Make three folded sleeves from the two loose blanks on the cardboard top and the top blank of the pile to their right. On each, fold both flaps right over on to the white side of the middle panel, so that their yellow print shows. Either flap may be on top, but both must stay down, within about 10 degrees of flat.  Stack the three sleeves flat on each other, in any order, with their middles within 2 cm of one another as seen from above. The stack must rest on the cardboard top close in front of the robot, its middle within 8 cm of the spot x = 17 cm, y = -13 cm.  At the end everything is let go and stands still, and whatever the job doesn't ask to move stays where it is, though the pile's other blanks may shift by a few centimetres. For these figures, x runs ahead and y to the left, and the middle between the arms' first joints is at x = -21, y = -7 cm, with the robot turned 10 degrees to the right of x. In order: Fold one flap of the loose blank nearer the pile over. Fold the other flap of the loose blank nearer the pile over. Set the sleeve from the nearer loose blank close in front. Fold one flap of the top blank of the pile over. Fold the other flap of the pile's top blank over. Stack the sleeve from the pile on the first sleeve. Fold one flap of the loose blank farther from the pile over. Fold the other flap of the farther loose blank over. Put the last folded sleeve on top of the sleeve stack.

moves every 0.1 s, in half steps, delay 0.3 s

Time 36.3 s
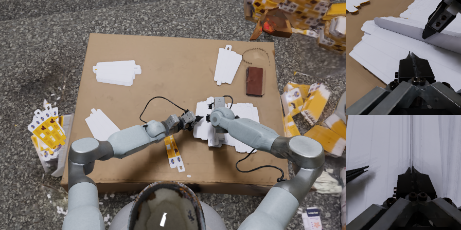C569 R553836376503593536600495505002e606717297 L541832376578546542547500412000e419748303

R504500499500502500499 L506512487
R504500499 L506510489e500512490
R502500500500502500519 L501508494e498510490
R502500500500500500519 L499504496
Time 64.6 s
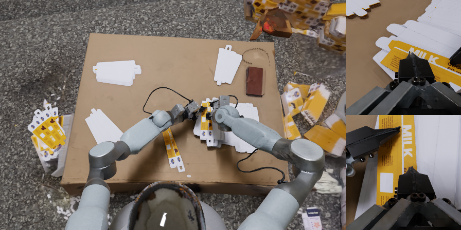C569 R549837379491593536599511497000e607720295 L545836391578547542547500412000e432756300

R467490483502496488540 L466462490
R473494484500496490540 L468468493496492501500
R487496492500500490533 L464472494490484502500
R481496493501500494521 L466472493490484502500
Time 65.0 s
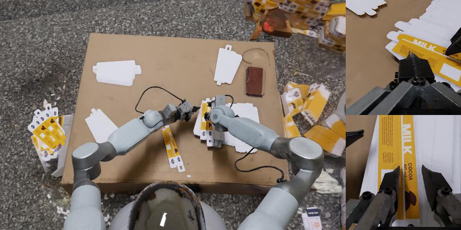C569 R548835377498593536600503497033e606719296 L535830389577548542547500412000e421754299

R485496494501500494508 L478478491492488501500
R489496498 L487480492494490501500
R490496502 L485486494494490501500
R496494503 L489488496494492501500
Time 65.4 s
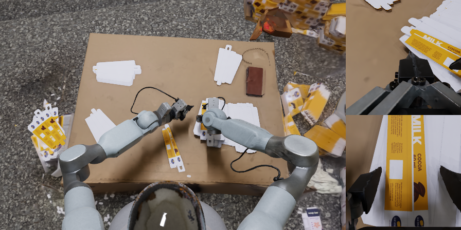C569 R546835374505593536600496497071e603719299 L527826388571552547557496418000e411752296

R496494503 L491490497496494501500
R496496503 L491492497496494501500e494508489
R499496504 L491496497496494501500e494510489
R498498502 L493494497498494500500
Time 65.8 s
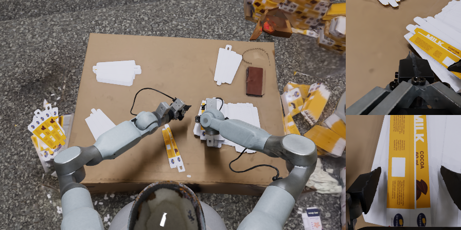C569 R545835374506593536600495498071e602720299 L524823388567555550563493423000e408752294

L492492499496494501500
L494494499
L498496500
hold
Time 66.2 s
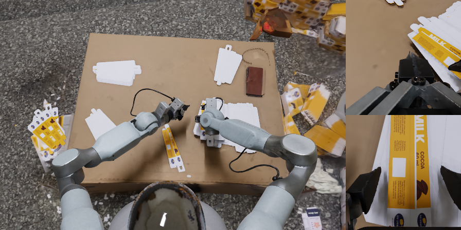C569 R545835374506593536600495497071e602719299 L521822387564557551567491426000e407753293

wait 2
R500512500
R502524500
R504520497
R508516497
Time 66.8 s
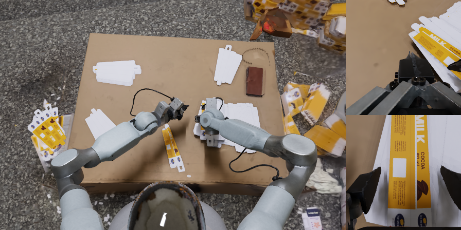C569 R544835374505593536600495497071e602720299 L521822388564557551567491426000e406753293

R504514499
R504512497500498500477
R504508497500498500477
R508504497498500498483
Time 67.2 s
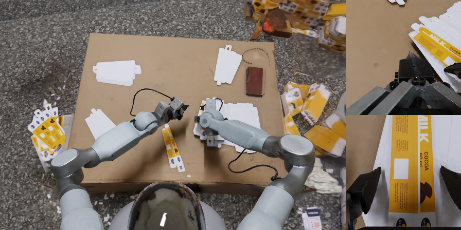C569 R544838374505593536600495497071e601721300 L521822388564557551567491426000e406753293

R505504495498500498494
R505506495498500498495
R505506495500500500495
R503504495500500500505
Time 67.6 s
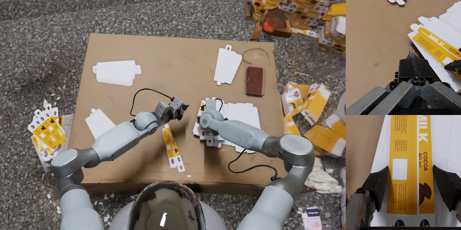C569 R544838375505593537600495498054e601721300 L521822388564557551567491426000e406753293

R503500495
R504494497
R504482497
R502470500
R499476504
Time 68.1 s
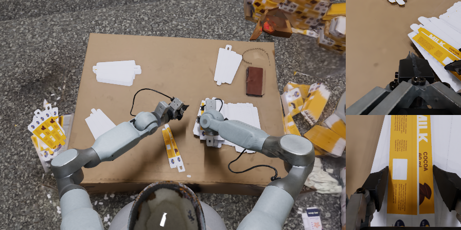C569 R544838374505593536600495498054e602721299 L521822388564557551567491426000e406753293

R497486507
R499492504
R499492504
R497492505
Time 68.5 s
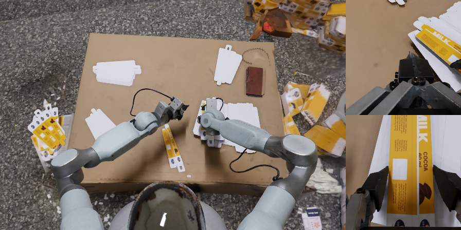C569 R545835373505593536600495498054e603719299 L521822388564557551567491426000e406753293

R497492507
R499494504
R500496502
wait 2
R480492487500492500500 L479498497492486503540
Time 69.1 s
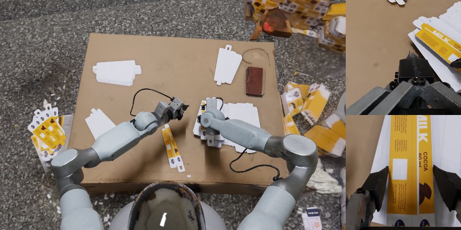C569 R545835374505593536600495498054e603719299 L521822388564557551567491426000e406753292

R461484472498486502500 L459494495485472507540
R447488460498484502500 L450488490485474505539
R446494454500486502500 L447488489488478502521
R441496451498488502500 L438494492488478504508
R437502448498486502500e492524499 L441496490487480504500
R435506448498486502500e488532498 L444494491488480504500e474486492
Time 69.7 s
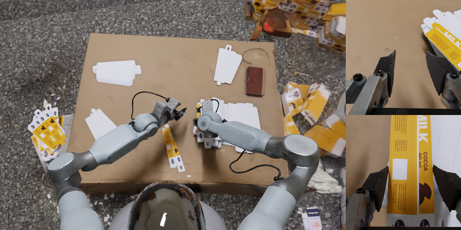C569 R536831368500593537600497507054e603719299 L510821386551566556580487442043e402754289

R432508446498488502500 L440496492488480504500e473482494
R433508452498488502500 L440498492488480504500
R435512452498486502500 L440498492488480504500
R439516453498486502500 L441500490488480504500
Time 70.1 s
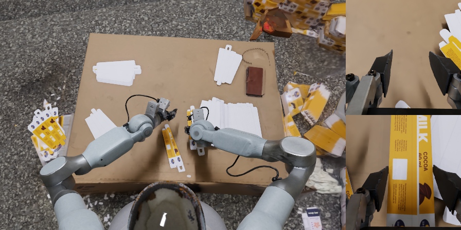C569 R526832360497593536599498514054e602722299 L499821384541572556588485455044e398754285

R464512467498492500500e488524498 L467498495494488503500e483476509
R464516467500492500500e485530496 L467500495494488503500e482472513
R451522464500490502500 L446502495491482506500
R437526450498488502500 L436504492487478506500
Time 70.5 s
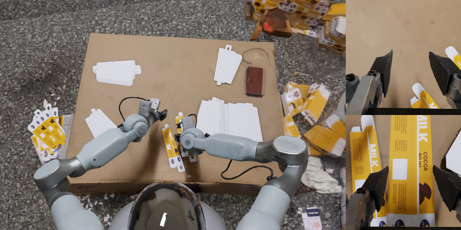C569 R514834351493593535597499523054e597726301 L487822382531578555594484470044e394752283

R450534458498492500500 L436502492487478504500
R459540462 L432502491487476504500e480480499
R473538474e477538494 L438504492488480504500e481476505
R487526486e488528492 L440504496491482506500
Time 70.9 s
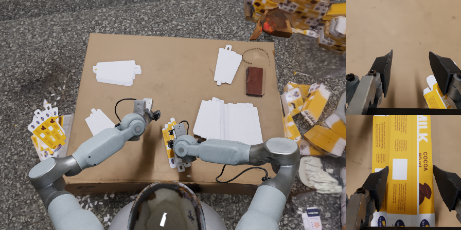C569 R503838344489593535596500529054e593732301 L475823380520583552598486485044e391749284

R495516495 L434508491487478506500
R498508502 L440506494488478504500
R498506500 L437508496488478504500
R498504500 L430512492487476506500e490486504
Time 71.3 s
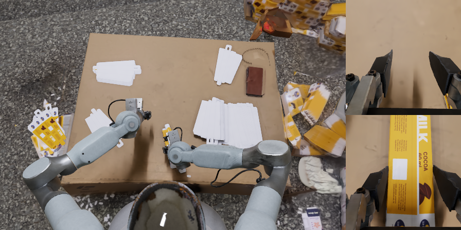C569 R500843340490593534596500529054e589737301 L462824377509589545599489501044e388746284

R498504498 L437510496489478506500e491482506
R498504498 L437510496489480506500
L430516492487476506500
L434514495489478506500
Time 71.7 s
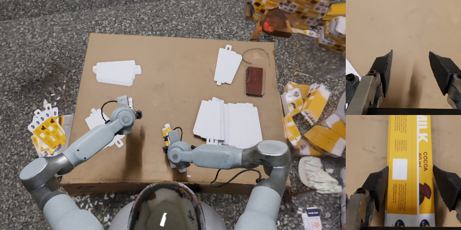C569 R500843341490593534596500529054e589737301 L450826376500592538598493518044e386744283

L439514498488478504500
L432518495487474504500
L439516498489478506500
L447522497490480504500e502488512
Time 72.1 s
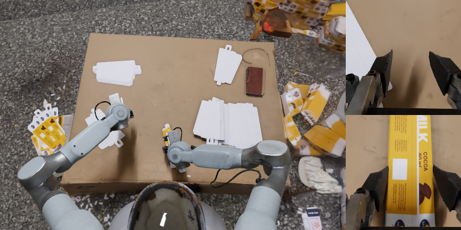C569 R500844341490593534596500529054e589737301 L438829373491595529594499533044e386743284

L451524496490480504500e503486516
L449524496491482506500
L461520498490486504500
L480510499494492501500
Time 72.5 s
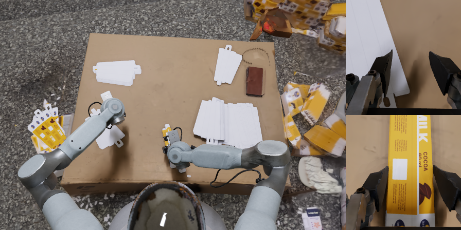C569 R500844340490593534596500529054e589737301 L428833372486597520589504545044e386742285

L484510501496492503500
L486514500494490503500e509490519
L488516500494490503500e510488521
L487512504496492503500
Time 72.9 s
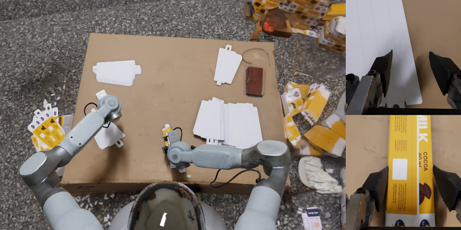C569 R500844340490593534596500529054e589737301 L422837371482597514585508553044e388742287

L490512500496492501500
L490510500496492501500
L490510502496494503500
L492508501496494503500e507488517
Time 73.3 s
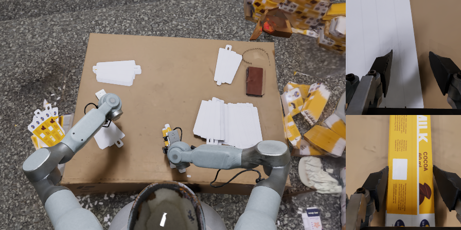C569 R500844340490593534596500529054e589737301 L420840371480598509581511558044e390741290

L492506501498494500500e503482516
L490502504
L494502501
hold
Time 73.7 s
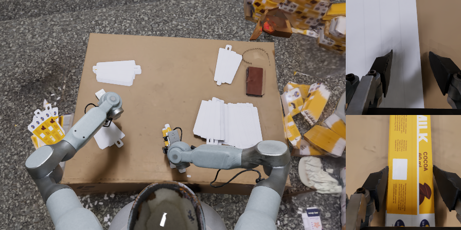C569 R500844340490593534596500529054e589737301 L419842371479598506578513561044e391740292

hold
hold
R500498500500500500515
R500498500500500500515
R500500500500500500511
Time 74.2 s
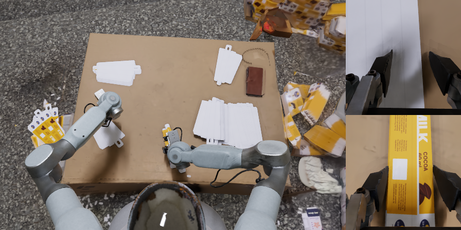C569 R500844340490593534596500529054e589737301 L418842371479598506578513561044e391739293

hold
hold
hold
hold
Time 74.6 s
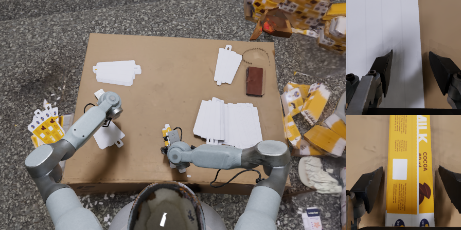C569 R500844340490593534596500529068e589737301 L418842371479598506578513561044e391739293

R500498500
R500496500
R500480500
R500464500
R481456505510488509460
R461456507516476513460
R447472497514476512460
R435482497512480510461e489516498
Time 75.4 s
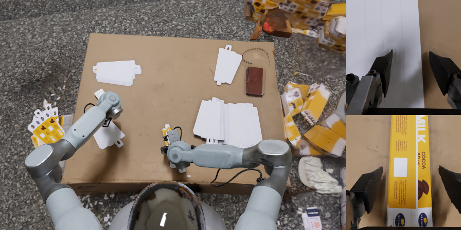C569 R499839341488593535595500531063e590736301 L418842371479598506578513561044e391739293

R427486498510480511473e480524499
R453492498505488507487
R456494505507490505500
R440496508512484508500
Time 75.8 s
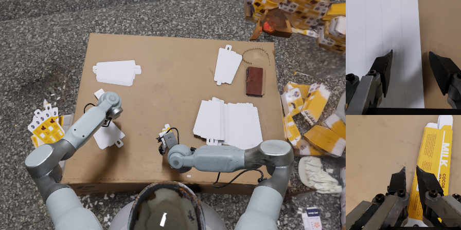C569 R485834341472586542588505548000e590736301 L418842371479598506578513561044e391739293

R425498502512480510500
R460504501505490503500
R458504503505490505500e481520497
R442502506510484509500e477526496
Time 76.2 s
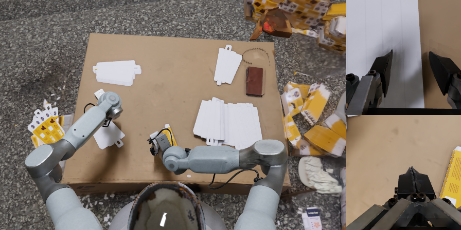C569 R473832342463581545582506558000e586738302 L418842371479598506578513561044e391739293

R430502504512482508500
R456502505507490505500
R458506505507490505500
R442510508512486508500
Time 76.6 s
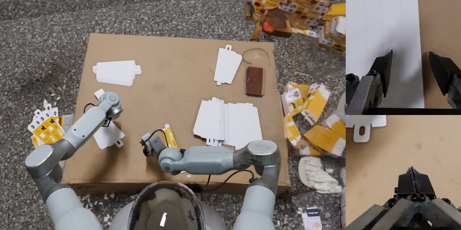C569 R462832343454576545575506566000e581741302 L418842371479598506578513561044e391739293

R430510504512482508500e465528496
R462510502505488503500e480524491
R461510509505492505500
R441508514512486508500
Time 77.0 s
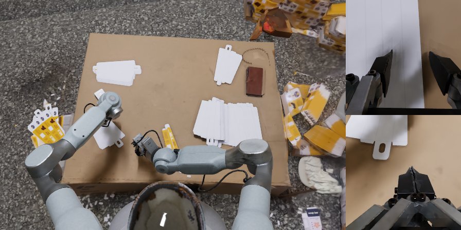C569 R451832344446571545568505573000e575743303 L418842371479598506578513561044e391739293

R430514508512482508500
R463514508507490505500e476522490
R463518510507490505500e475528486
R451520512507486507500
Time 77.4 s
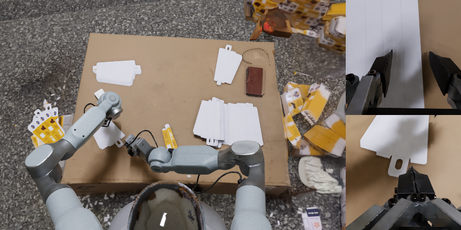C569 R440834345438565544560503580000e569747303 L418842371479598506578513561044e391739293

R448518515509488507500
R462518514509490505500
R483516505504494501500e486520486
R489516508e487524482
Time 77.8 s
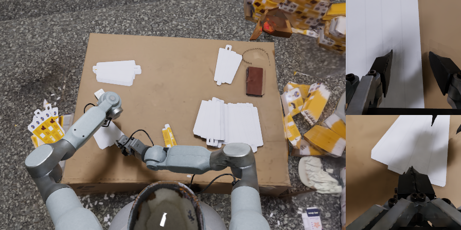C569 R429836346430559541551501586000e562751302 L418842371479598506578513561044e391739293

R485516509
R484514511
R485510509
R489508508
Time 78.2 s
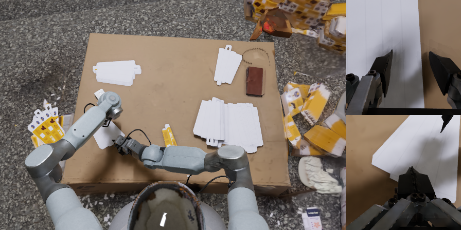C569 R424840347428557539548499588000e557754300 L418842371479598506578513561044e391739293

R489508506e489516486
R491506508e491518483
R493508505
R491506508
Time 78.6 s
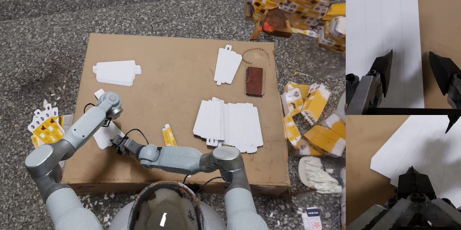C569 R421842348428557540547499588000e553756299 L418842371479598506578513561044e391739293

R493504505
R497502505
hold
hold
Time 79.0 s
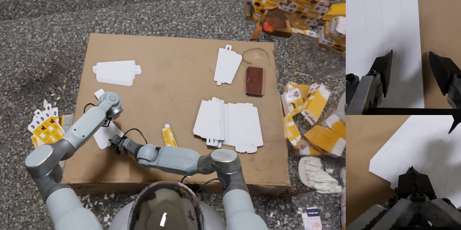C569 R420843349428557540548499588000e552758297 L418842371479598506578513561044e391739293

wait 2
R498504500 L498506500
R496510501 L496514501
R498510498 L494512499
R502510498 L495510495
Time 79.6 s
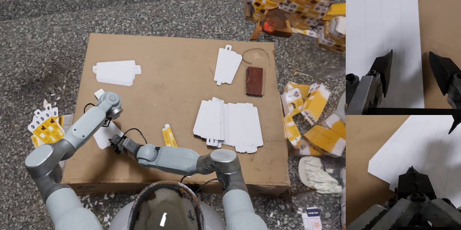C569 R419843349428557540548499588000e551758297 L418842371479598506578513561044e391739293

R505510495 L499508494e499490506
R507512493e505516483 L499510492e499490506
R507514493e507518481 L495506495
R512514496 L497506492
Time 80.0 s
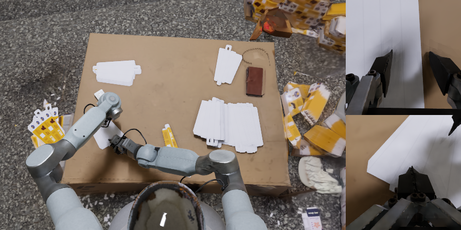C569 R419845349428557540548500588000e550759296 L418844371479598506578513561044e392739293

R513516496 L497508492
R512514496 L497508492
R512514496 L497508492
R512514496 L497508492
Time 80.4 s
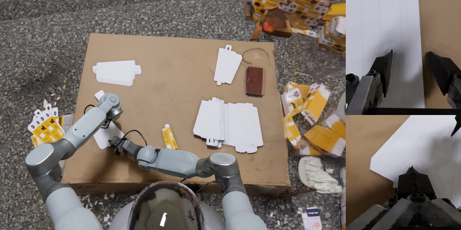C569 R419845348427556540548499588000e550761294 L418844371479598506578513561044e391738293

R512514496 L497508492
R512514498 L497508492
R512514498 L497508492
R512514496 L497508492
R512514496 L497508492
R515518493 L496504487
R517524491 L493502483
R517524491 L492502479
R517522493 L494502479
R515522493 L495502481
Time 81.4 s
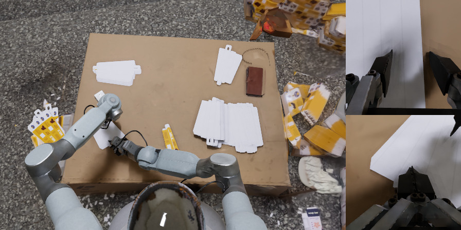C569 R419845348427555540548499588000e551761294 L418844370479598506578513561044e391738293

R515522493e506512487 L492504479e489488498
R517522493e506512487 L491502481e492486501
R517522495495502497500 L489500486
R518522497497502494500 L487486486
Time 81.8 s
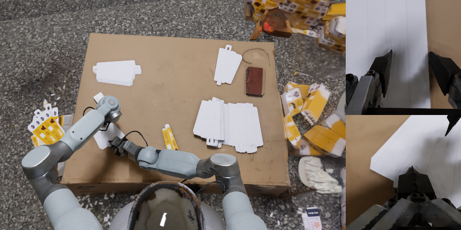C569 R419845348427555540548499588000e551761293 L417844368480598507578512561045e388737291

R518522497497502494500 L485472484
R518522497 L502480498
R518522499 L521496515
R518522499 L521508515
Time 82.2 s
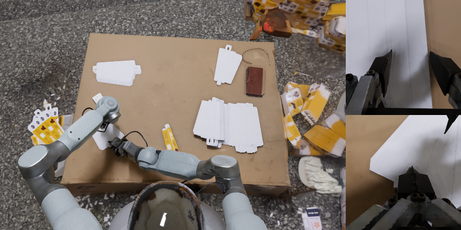C569 R418845347427555540548500588000e551763292 L416841366480598507578512561046e387735292

R518522499 L505512507e513492516
R518522499 L491514497e504488510
R518522499e506510487 L491510497
R518522499e506512487 L488506492
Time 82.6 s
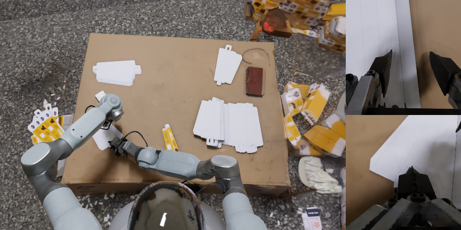C569 R418845347427555540548500588000e551763292 L420841368479598506578513561046e389735293

R518522499 L482500487
R518522499 L479496481
R518522499 L481492481
R518522499 L476494478
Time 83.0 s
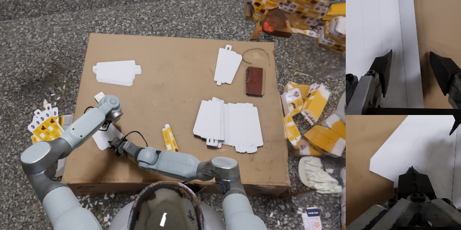C569 R418845347427555540548500588000e551764291 L417843367479598506578513561046e387733293

R518522499 L469498473
R518522499 L474506476
R518522499 L478512479
R518522499 L490514488e496492499
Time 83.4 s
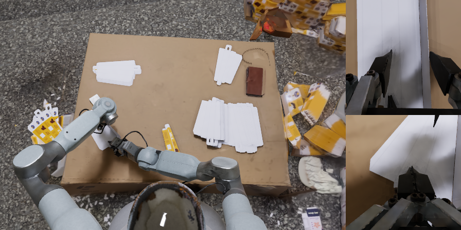C569 R418845347427555540548500588000e551764291 L413841364479598506578513561046e384732290

R518522499 L495512493e501494506
R507504503 L500498498
R493486509 L500488498
R502480514e504500499 L478486489508500488500
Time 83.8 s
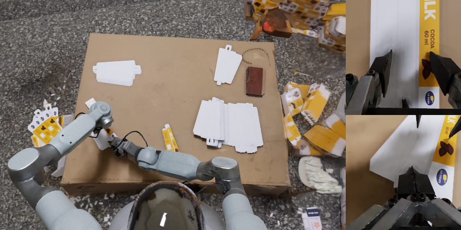C569 R418845347427555540548500588000e551764291 L409843361479598506578513561045e381730287

R511476518e516502497 L459488485518498477500
R522484523 L443498475520494476500
R524492522 L464504478518498477500
R520494523 L477506482513498482500
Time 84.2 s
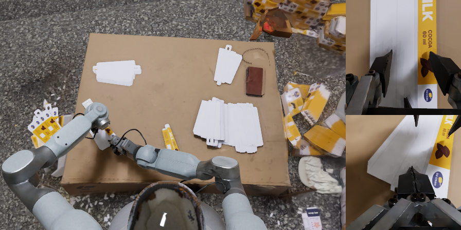C569 R420843349429558540548500587000e552763291 L404841360487598512578502563045e375727282

R515498520 L486510488507498493500
R513504516 L501512496
R513506516 L506508499
R508504509 L501510496
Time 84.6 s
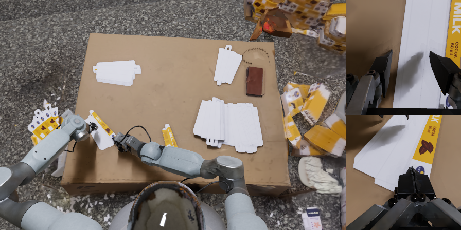C569 R423843351428558539548500588000e555763291 L398843357498598522576487564045e367723270

R505504503 L499512492
R504504501 L500512490
R506508497 L500508490
R507510495 L500508488
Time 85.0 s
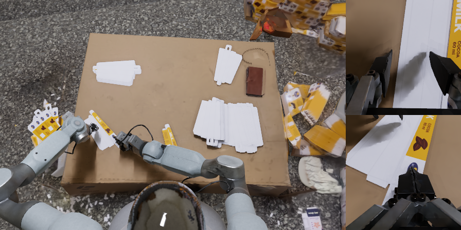C569 R425845353428557540548500587000e555763291 L399844357499597523576486564045e367723269

R509512492 L500508488
R509512492 L500508488
R509512494 L500508488
R507512495 L500508488
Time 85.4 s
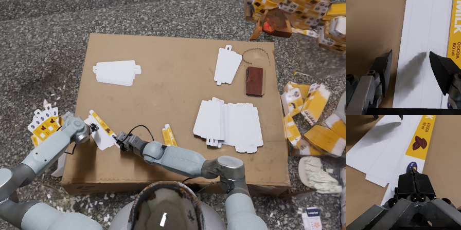C569 R425845353428556540549500587000e556763291 L399844357499597524576485564045e367723269

R507512495 L500508488
R507512495 L500508488
R507512495 L500508488
R507512495 L500508488
R507512495 L500508488
R507512495 L500508488
R511516492 L505504495
R514522487 L512500502
R512522488 L519500503
R512520490 L519500503
R512520490 L514500500
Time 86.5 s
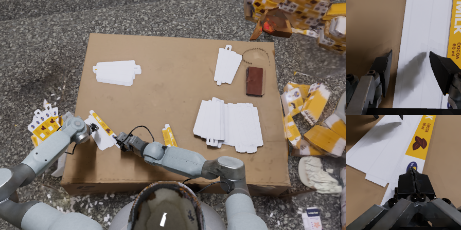C569 R426845353427555541549500587000e556763291 L400844357499597523576486564045e367724270

R512520490 L518500499
R512520490 L522500500
R511520490 L529500501
R511520490 L527498502
